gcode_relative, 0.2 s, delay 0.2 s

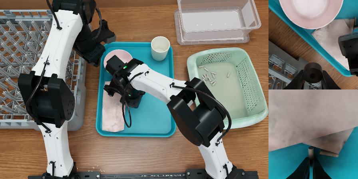R 295 27 16, -1 -1 -100, 93 -36 -1, 4. L 392 158 158, -13 -11 -99, -70 -70 17, 21. Camera 9 19 868, 36 1 -93, -2 -100 -1

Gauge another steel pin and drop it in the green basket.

T1 G91 G1 X11.3 Y10.3 Z14.3 A11.6 B-9.3 C-5.1 S0.0
T2 G91 G1 X0.0 Y0.0 Z0.0 A0.0 B0.0 C0.0 S0.0
